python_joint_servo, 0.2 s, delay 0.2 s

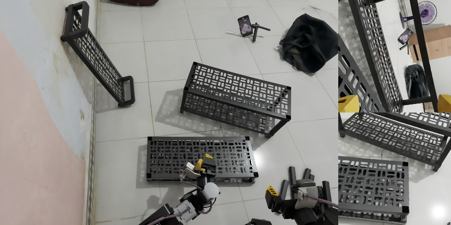R joints -11 35 88 -80 -7 -12, 120 -220 405, 89 -4 -46, 3 -99 13, 94. L joints -57 84 25 50 -49 -81, 298 -9 189, 99 -14 -9, 5 -27 96, 58. Camera -13 204 1100, 52 -6 -85, -4 -100 5
right.servo_j([-0.186, 0.616, 1.535, -1.400, -0.123, -0.212])
right.gripper.move(0.094)
left.servo_j([-0.995, 1.474, 0.441, 0.881, -0.847, -1.418])
left.gripper.move(0.058)

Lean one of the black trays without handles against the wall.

left.servo_j([-1.192, 1.522, 0.375, 0.914, -1.044, -1.571])
left.gripper.move(0.056)
